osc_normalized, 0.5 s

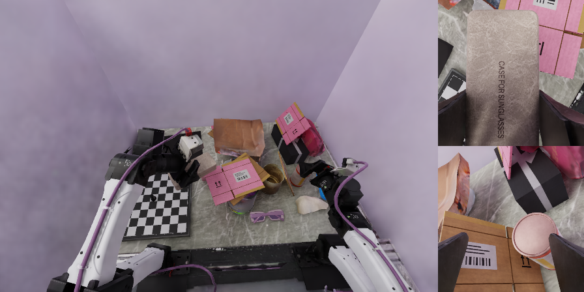R 290 -309 184, 98 -9 -17, -16 -87 -47, 88. L 244 166 295, 39 -66 -64, -86 -51 -1, 67. Camera -82 72 826, 63 -1 -78, -5 -100 -3

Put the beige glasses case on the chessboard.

[0.000, 0.000, 0.000, 0.000, 0.000, 0.000, -1.00, -0.049, 0.394, -0.106, -0.006, 0.008, 0.369, -0.27]
